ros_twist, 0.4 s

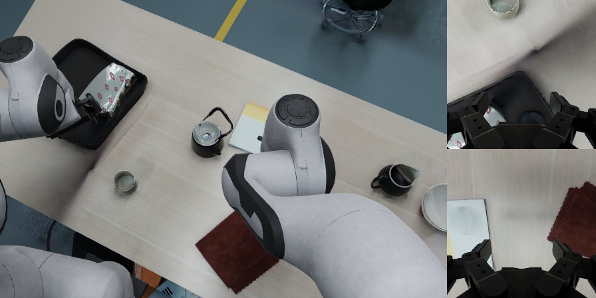R 405 -11 149, -1 -1 -100, -100 0 1, 82. L 321 484 127, 0 -1 -100, -83 56 0, 80. Camera 105 -21 1024, 33 15 -93, 42 -91 0

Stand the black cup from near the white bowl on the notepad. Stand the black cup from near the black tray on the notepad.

right_twist: {linear: {x: -0.078, y: -0.275, z: -0.003}, angular: {x: 0.01, y: -0.01, z: 0.76}}
right_gripper: {position: 0.082}
left_twist: {linear: {x: -0.067, y: -0.169, z: 0.008}, angular: {x: 0.01, y: 0.00, z: 0.26}}
left_gripper: {position: 0.080}
